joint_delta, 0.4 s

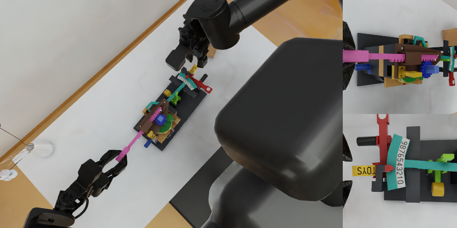R joints -64 -48 97 -115 1 61 59, 345 -209 191, -8 -4 -100, 99 14 -9, 28. L joints -21 81 -66 -106 28 -8 -33, 278 223 210, 9 -70 -71, -99 -12 0, 18. Camera 140 119 1049, 14 -14 -98, -70 -71 0

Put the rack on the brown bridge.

R500500500500500500500501 L494484503472499522505483
